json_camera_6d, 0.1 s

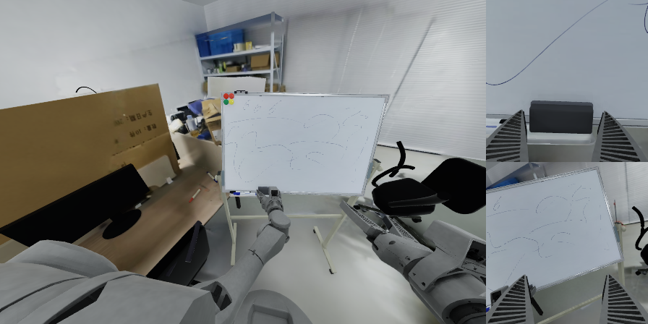R 367 151 422, 17 -28 95, 94 33 -8, 119. L 150 179 853, 3 -20 98, 100 1 -3, 119. Base. Head 12 36. Camera 674, -8 -81 -58
{"right": {"position": [0.367, 0.151, 0.422], "rotation": [0.289, -0.904, -0.316, 0.942, 0.327, -0.075], "gripper": 0.119}, "left": {"position": [0.150, 0.179, 0.853], "rotation": [0.003, -0.980, -0.199, 1.000, 0.008, -0.026], "gripper": 0.119}, "base": [0.000, 0.000, 0.000], "head": [0.204, 0.626]}

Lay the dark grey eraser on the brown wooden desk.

{"right": {"position": [0.367, 0.151, 0.422], "rotation": [0.288, -0.904, -0.316, 0.942, 0.327, -0.076], "gripper": 0.119}, "left": {"position": [0.149, 0.176, 0.864], "rotation": [0.009, -0.979, -0.202, 1.000, 0.014, -0.023], "gripper": 0.119}, "base": [0.000, 0.000, 0.000], "head": [0.204, 0.626]}
